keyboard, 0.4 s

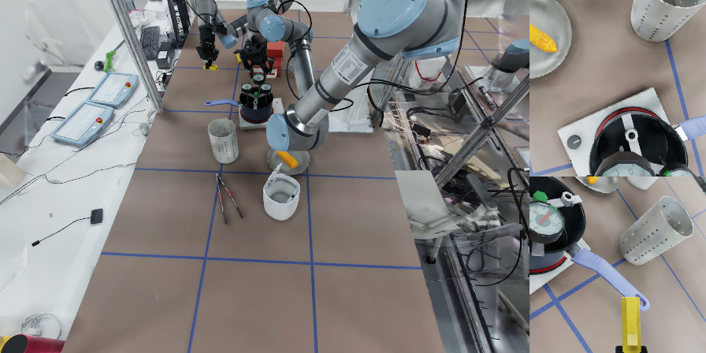R -274 779 1195, 1 74 -67, -57 -55 -61, 15. L -30 740 1056, 0 100 0, -95 0 31, 56. Camera 1017, 0 82 57, 100 0 0

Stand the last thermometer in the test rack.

R> x15 L> a18 f14 s2 k1 x39
